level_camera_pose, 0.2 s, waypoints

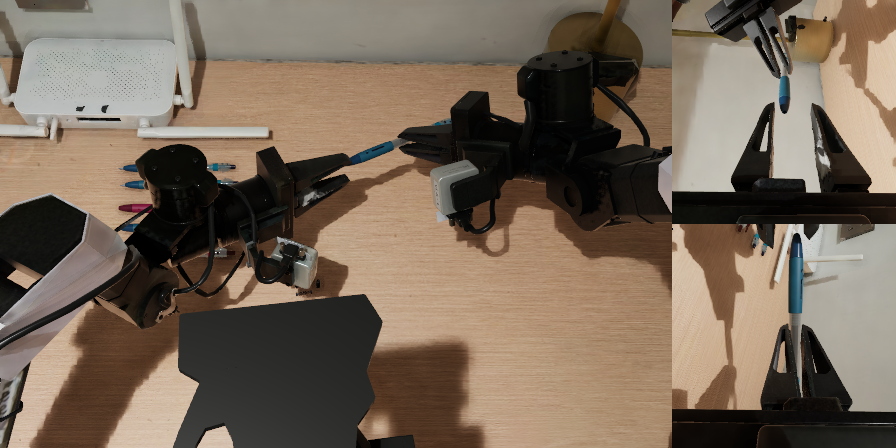R 98 690 439, -81 45 37, -20 -81 54, 8. L 21 693 402, 88 10 46, -3 99 -16, 30. Camera 851, 2 90 44, 100 -3 0
R524672360419545537480419554008 L505673351588510546497599484030

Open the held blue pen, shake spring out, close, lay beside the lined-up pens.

R524672360419545537480419554000 L496671347588509547503597475030
